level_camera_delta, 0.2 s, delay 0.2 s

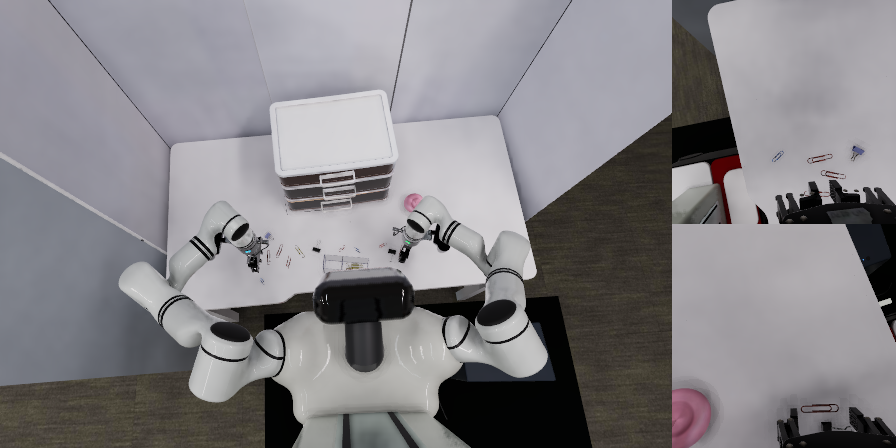R 200 1283 332, 0 100 0, -25 0 -97, 62. L -244 1186 285, 0 100 0, 7 0 100, 19. Camera 1324, -1 95 31, 100 1 0

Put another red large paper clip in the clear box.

R499519499500501500501 L500500500500500500501
